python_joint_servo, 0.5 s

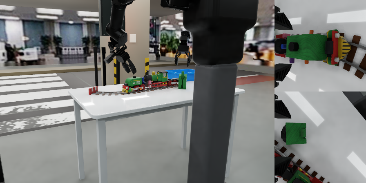R joints 87 -143 -58 -63 -23 -29 69, 476 -206 174, -24 24 -94, 70 71 0, 76. L joints 74 154 17 -69 -94 15 39, 541 195 142, 6 -52 -85, 99 12 0, 67. Camera -729 828 344, 86 -46 -23, -47 -88 0
right.servo_j([1.512, -2.500, -1.007, -1.095, -0.409, -0.510, 1.200])
right.gripper.move(0.076)
left.servo_j([1.290, 2.697, 0.290, -1.209, -1.643, 0.261, 0.685])
left.gripper.move(0.067)

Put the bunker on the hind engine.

right.servo_j([1.550, -2.519, -1.000, -1.038, -0.385, -0.562, 1.187])
